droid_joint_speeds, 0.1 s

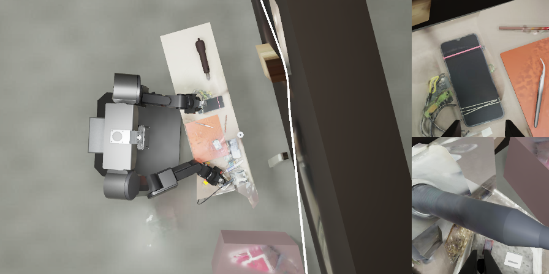R joints -13 7 30 -65 -33 -49 9, 588 -232 33, 73 -38 -57, -46 -89 0, 5. L joints -14 -1 -6 119 -2 5 -69, 428 182 171, 58 0 -81, 0 -100 0, 31. Torso joints 20. Base. Camera 413 13 2005, 3 0 -100, 100 5 3

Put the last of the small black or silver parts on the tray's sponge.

[0.00, 0.00, -0.01, 0.04, -0.01, 0.01, -0.01, 1.00, 0.00, 0.00, 0.00, 0.00, 0.00, 0.00, 0.00, 0.68, 0.000, 0.000, 0.000, 0.00]
